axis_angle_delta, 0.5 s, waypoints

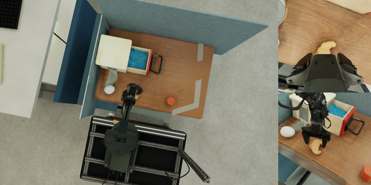R 244 11 35, 0 0 -100, 34 -94 0, 55. Camera 188 -32 959, 7 2 -100, 22 -98 0

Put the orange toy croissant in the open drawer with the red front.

position: 0.1 0.0 -2.9; rotation: 0.18 0.34 -0.93 0.9; gripper: 5.6
